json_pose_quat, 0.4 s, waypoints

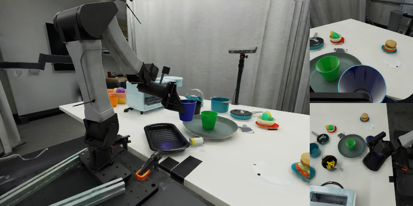R 338 -43 140, 58 -76 -31, -78 -62 6, 65. Camera -155 -383 327, 68 69 -26, 70 -71 -3
{"arm": {"position": [0.338, -0.043, 0.140], "rotation": [0.278, 0.735, -0.337, 0.518], "gripper": 0.065}}

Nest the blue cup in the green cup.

{"arm": {"position": [0.496, -0.062, 0.155], "rotation": [0.224, 0.746, -0.307, 0.547], "gripper": 0.060}}
